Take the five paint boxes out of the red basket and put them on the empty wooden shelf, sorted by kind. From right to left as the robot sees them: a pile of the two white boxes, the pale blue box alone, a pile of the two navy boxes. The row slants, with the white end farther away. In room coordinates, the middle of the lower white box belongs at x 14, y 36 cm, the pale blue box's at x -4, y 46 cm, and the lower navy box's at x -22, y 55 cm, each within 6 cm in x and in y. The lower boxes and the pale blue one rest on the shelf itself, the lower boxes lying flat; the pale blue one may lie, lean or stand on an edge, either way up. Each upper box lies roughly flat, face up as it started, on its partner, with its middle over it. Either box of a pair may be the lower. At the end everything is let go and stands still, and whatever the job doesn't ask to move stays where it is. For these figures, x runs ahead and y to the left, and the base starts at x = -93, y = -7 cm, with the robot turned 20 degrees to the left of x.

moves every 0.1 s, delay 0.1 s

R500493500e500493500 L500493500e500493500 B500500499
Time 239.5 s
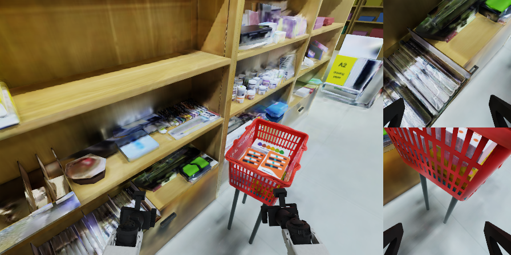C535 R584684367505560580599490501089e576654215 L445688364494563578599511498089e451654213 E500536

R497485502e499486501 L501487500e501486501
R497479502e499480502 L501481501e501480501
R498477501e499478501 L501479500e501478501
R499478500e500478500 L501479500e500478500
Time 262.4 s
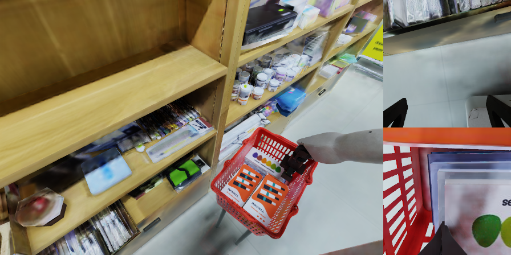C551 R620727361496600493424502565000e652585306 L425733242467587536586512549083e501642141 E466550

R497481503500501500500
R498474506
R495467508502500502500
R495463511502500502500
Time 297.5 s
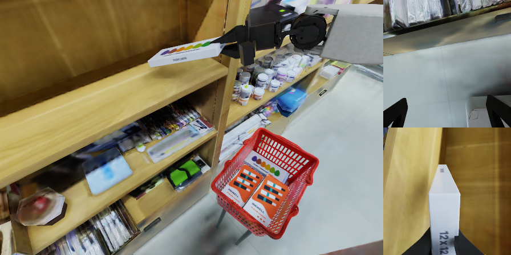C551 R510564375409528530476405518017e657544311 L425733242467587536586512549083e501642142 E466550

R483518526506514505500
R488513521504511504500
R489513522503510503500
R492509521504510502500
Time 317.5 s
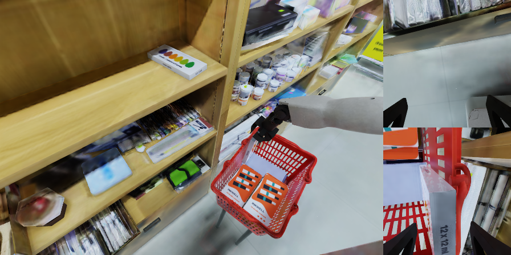C551 R579688391474596511428473564055e650576313 L425733242467587537586512549082e501642142 E466550

R522508486500500498490
R522507484500500498490
R516505488499500499490
R511504494499500499490
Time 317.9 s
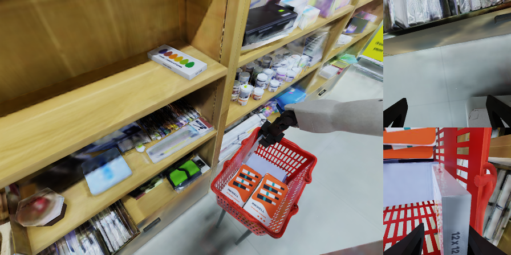C551 R586691386475596510427475563038e652573312 L425733242467587537586512549082e501642142 E466550

R504502498500500499490
R502502499500500500490
R502502500500500500490
R502502500500500500490
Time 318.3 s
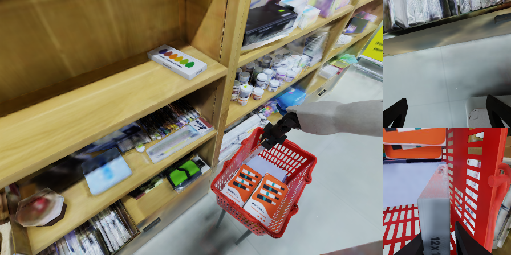C551 R587691385476597510427475563022e653572311 L425733242467587537586512549082e501642142 E466550

R502502499500500500490
R501502499500500500491
R501502500500500499495
R501501500500500499495
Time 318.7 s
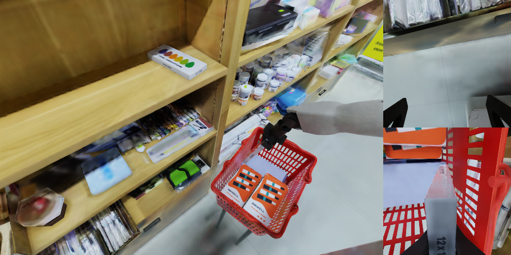C551 R587691385476597510427475563018e653572311 L425733242467587537586512549082e501642142 E466550

R501501500500500500495
R503493501500500500505
R505486501
R511469500502501502500
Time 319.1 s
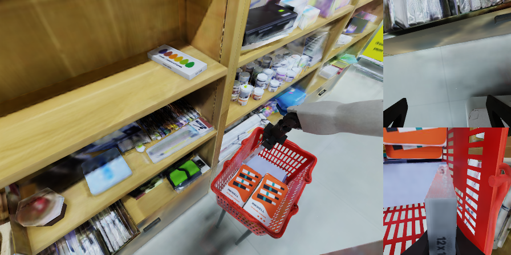C551 R588690384476597509427476564018e654569311 L425733242467587537586512549082e501642142 E466550

R510471501503501502500
R513463502504500502500
R510474502503500502500
R508468497504500505500
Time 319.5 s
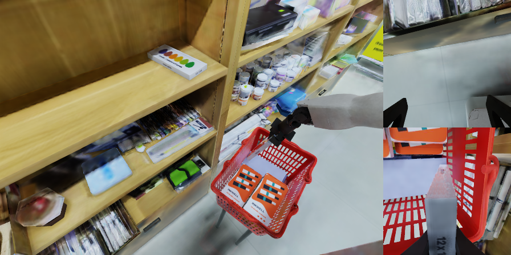C551 R592678383473595512428471563018e658558309 L425733242467587537586512549082e501642142 E466550

R509469496505500505500
R512462492505499505500
R512464496505500504500
R514461496507501505500
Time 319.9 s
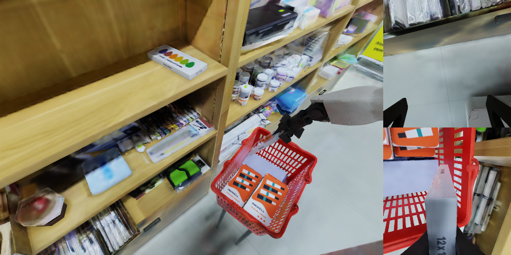C551 R595666380466592518430462561018e661543305 L425733242467587537586512549082e501642142 E466550

R512463494507500506500
R513458491507500507500
R512461494507500507500
R495445498492498510500
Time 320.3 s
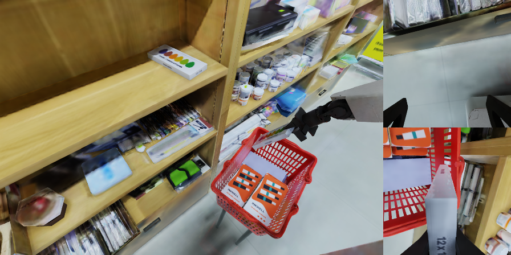C551 R600652376457587526434451557018e662527300 L425733242467587537586512549082e501642142 E466550

R474429502478495514500
R462415508477493519500
R467418509478494518500
R471425498478493517500e494494507
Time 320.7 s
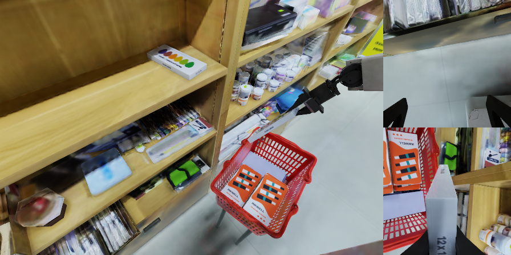C551 R587622376438578493439458568018e661520298 L425733242467587537586512549082e501642142 E466550

R467424493478492519500
R464421488481491521500
R459415486483491524500
R455413483488492526500e508516495
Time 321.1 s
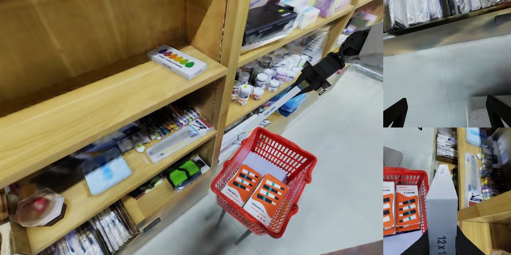C551 R576597370425557467441464573018e660519300 L425733242467587537586512549082e501642142 E466550

R453414481493493526500e511521491
R441410477499496528500e513520488
R430406472503498531500e512519488
R417413474514504531500e511515487
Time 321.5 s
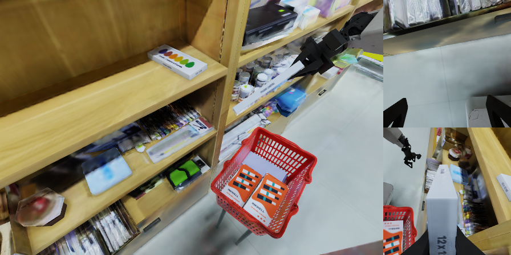C551 R563577366415538463448455572018e662522298 L425733242467587537586512549082e501642142 E466550

R407419479523511531500e510517490
R405445486531517524500e507523497
R404468494535522519500e502531508
R405486507539527513500e495541521
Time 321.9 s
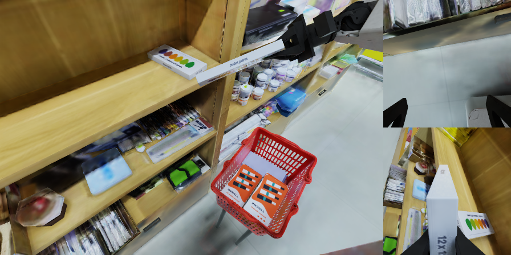C551 R539561364405525483469429564018e664527297 L425733242467587537586512549082e501642142 E466550

R405497517542530509500e488551533
R425495514535524507500e488545530
R434498520533522504500e483550535
R453493517524516503500e484542529
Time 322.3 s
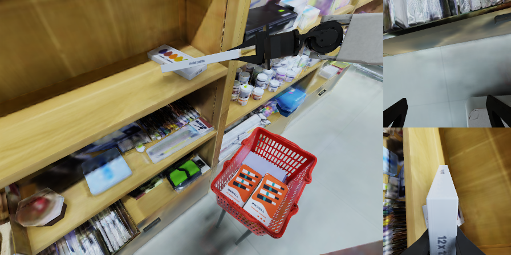C551 R517566370405524519485410541018e661539304 L425733242467587537586512549082e501642142 E466550

R464502522518515500500e481543528
R474507520513512498500
R479506527512513497500
R482506538514515495500
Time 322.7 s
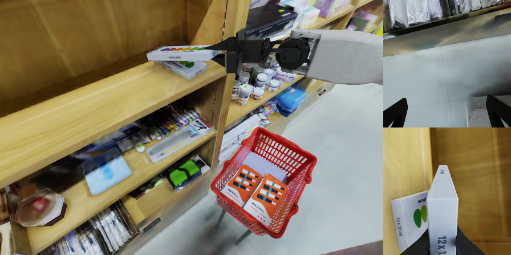C551 R507570379412522542487404523018e654554314 L425733242467587537586512549082e501642142 E466550

R487504538512514496500
R487503526508510498500
R487503514505504500500
R487502510503501502500
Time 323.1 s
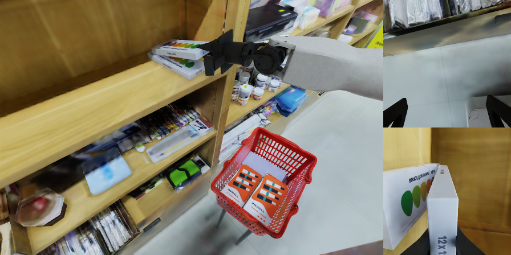C551 R503574392422522558483403515018e647565320 L425733242467587537586512549082e501642142 E466550

R492504507
R495505503
R498507501
R498509501
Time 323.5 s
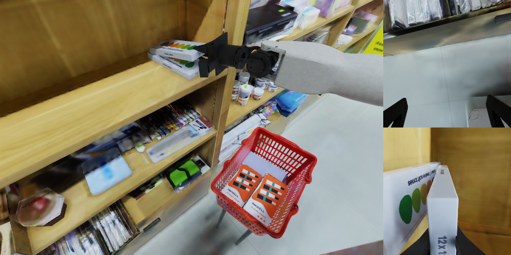C551 R501576394421520559485402513018e645568321 L425733242467587537586512549082e501642142 E466550

R498507501500500500514
R498506501499500499506
R498505501497499497514
R497502501496499496509
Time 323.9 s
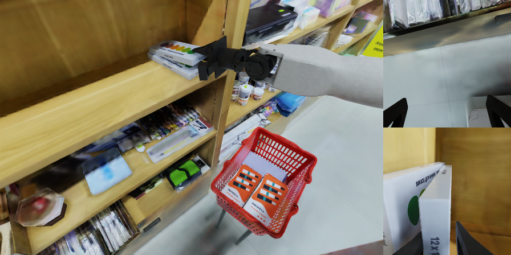C551 R501580394422523558482403515030e644569322 L425733242467587537586512549082e501642142 E466550

R497503502496500495513
R496499503497500496508
R496498502
R497496501e496507501
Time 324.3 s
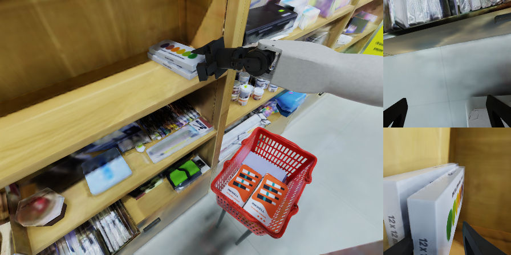C551 R500582394423532556476405521042e643570323 L425733242467587537586512549082e501642142 E466550

R498497500
hold
R499504499
R499502499
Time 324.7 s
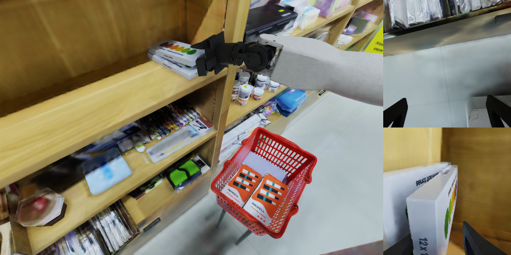C551 R500580395423531556477405520042e642571323 L425733242467587537586512549082e501642142 E466550

hold
R499498501
hold
hold
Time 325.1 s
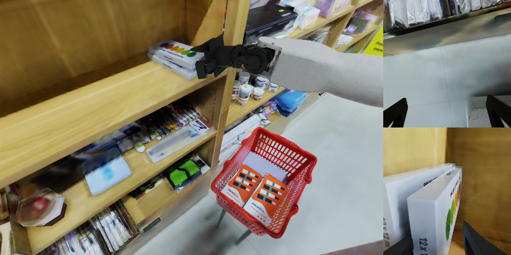C551 R500581395423531556476405520042e642571323 L425733242467587537586512549082e501642142 E466550

hold
hold
R502501498497500496505
R504502496493500493505
R511500491495500495500
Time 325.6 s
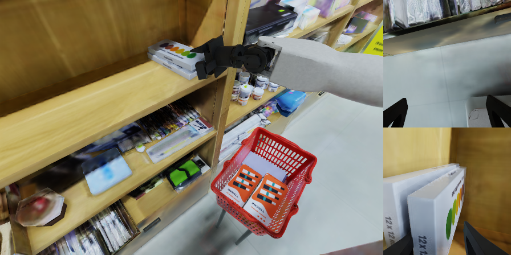C551 R501582394425537555471407524046e643570322 L425733242467587537586512549082e501642142 E466550

R516499487
R525500480
R532502477
R533502476
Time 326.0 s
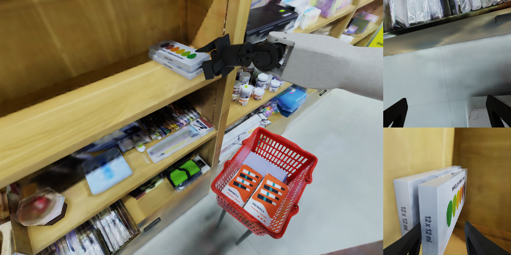C551 R507580387424538554472407525047e649561318 L425733242467587537586512549082e501642142 E466550

R529501480
R528502480
R524501482
R533518485494502496508
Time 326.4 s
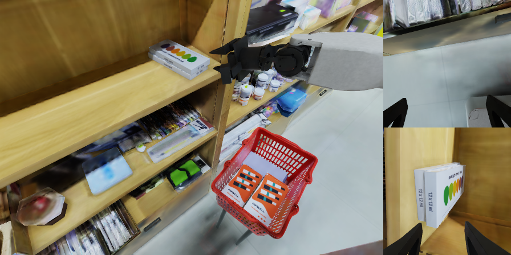C551 R517577379425537555472407524047e658546309 L425733242467587537586512549082e501642142 E466550

R536525491491503496508
R545535493487504494505
R538527494489503496500
R549538495488503497509
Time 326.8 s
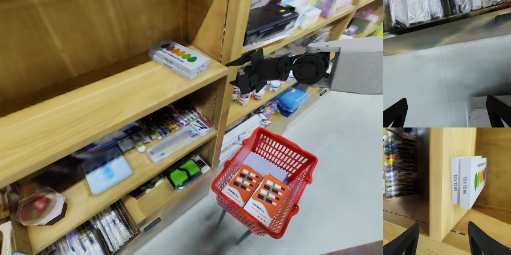C551 R531588375429549551468413538054e663533300 L425733242467587537586512549082e501642142 E466550

R560553494484503498509
R568569496482503497512e502471483
R564568501484502498509e499483494
R557574503485500498513
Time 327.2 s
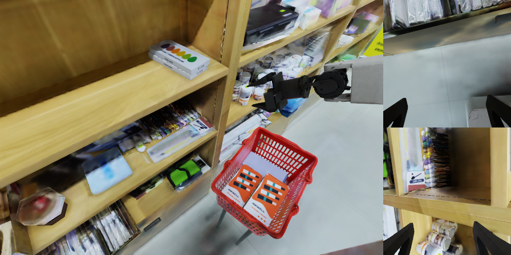C551 R552609373429558540468423556069e665525294 L425733243467587537586512549082e501642142 E466550

R554581504486500496509
R546582505487497494512
R541582505488495492509
R542583507487494486510
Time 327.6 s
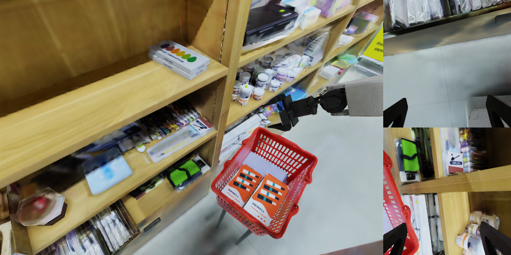C551 R573641376434570527461437567084e663533299 L425733242467587537586512549082e501642142 E466550

R542583507486493482506
R543577507485492476500
R541569505485491473500
R524543504491495482500
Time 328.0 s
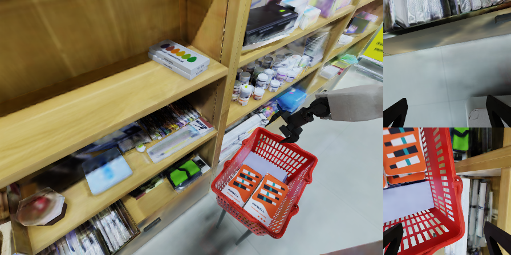C551 R592670379460592503436470570089e660550306 L425733242467587537586512549082e501642142 E466550

R524538501491494480500
R534540498488491473500
R525530504493495481500
R500513500498499495500
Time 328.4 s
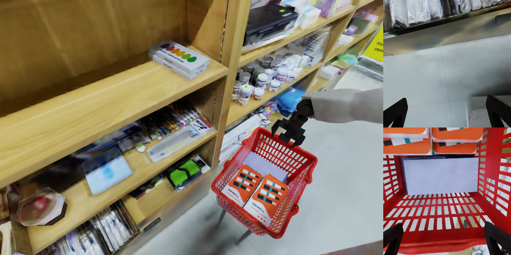C551 R604684380491599489425500566089e656563310 L425733242467587537586512549082e501642142 E466550

R496503498
R503499501
R504499501
R503499500
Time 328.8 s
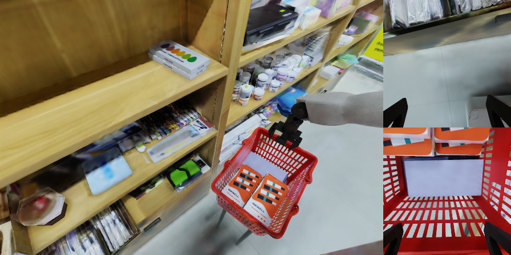C551 R602685379490599489424500565089e655567311 L425733242467587537586512549082e501642142 E466550

R502500500
R502500500
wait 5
R495524503
R489546506501499498500
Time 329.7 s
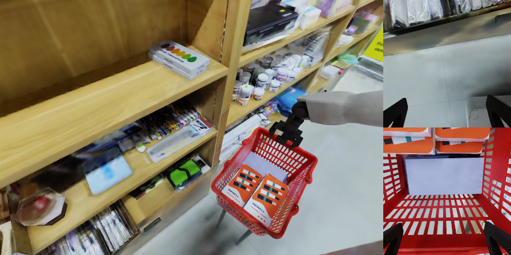C551 R604685381491599490425500566089e653570312 L425733242467587537586512549082e501642142 E466550

R481561504501499498500
R473565497500498500500
R477563500500499499500
R482560503500499499500
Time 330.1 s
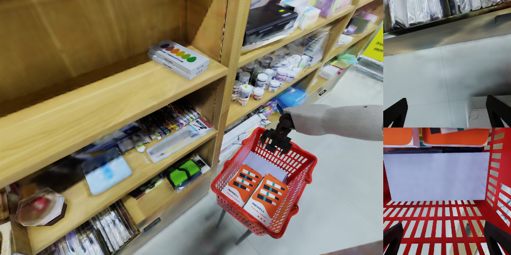C551 R598709383495599491424502565089e645586314 L425733242467587537586512549082e501642142 E466550

R485537503
R489538501
R493549501501499500500
R498544501e473537495
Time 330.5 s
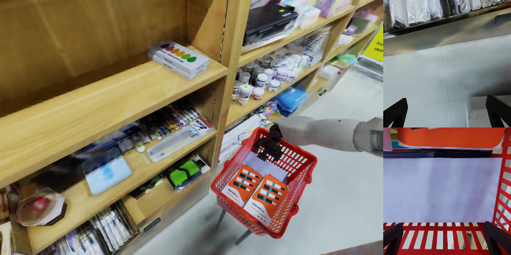C550 R598725386497600493424502565089e635599314 L425733242467587537586512549082e501642142 E466550

R491531494e481527495
R492523491
R503520493
R509513494499500500500
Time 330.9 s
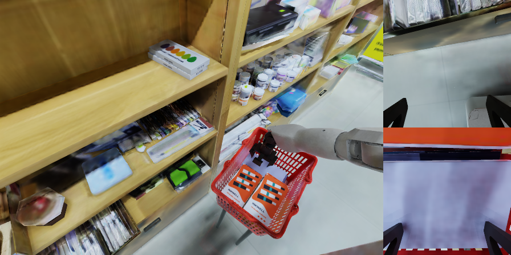C550 R595735384496600492424502565089e629607313 L425733242467587537586512549082e501642142 E466550

R512510489499500499500
R517505487497500495500
R520503482494500492500
R523502479491500489500
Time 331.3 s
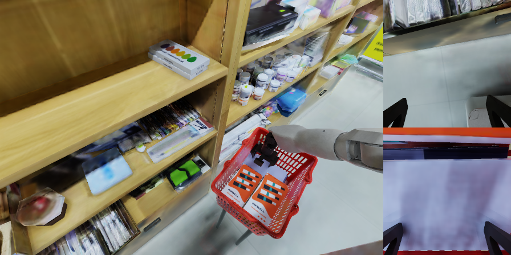C550 R597734383498599490424505565090e628607313 L425733242467587537586512549082e501642142 E466550

R523501479490499488500
R522500480489499487500
R522500481488500486500
R519501482489500487500
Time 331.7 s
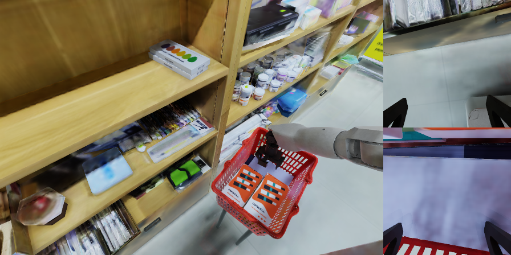C550 R606732377515596476427528563090e628607314 L425733242467587537586512549082e501642142 E466550

R515502482491499489500
R510503486494499493500
R505503491497499497500
R499499497498499498500
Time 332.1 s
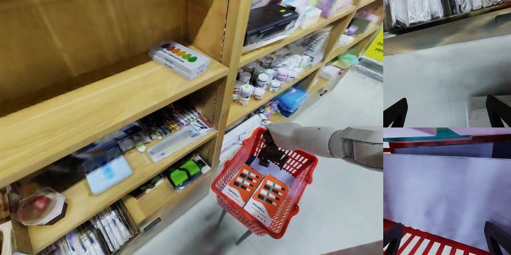C550 R609731375523592470430538560090e625608315 L425733242467587537586512549082e501642142 E466550

R493495501
R489491506501500502500
R486490507504500506500
R480498512511500514500
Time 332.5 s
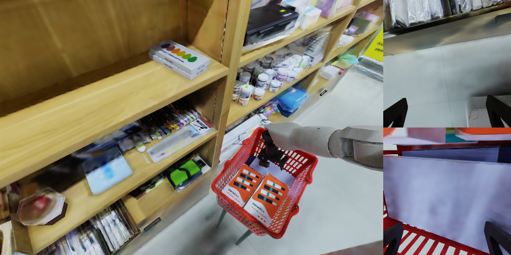C550 R605729374523592470428537559090e627607315 L425733242467587537586512549082e501642142 E466550

R480505519517501521500
R482512517513501516500
R482517514508500510500
R481513508504499506500
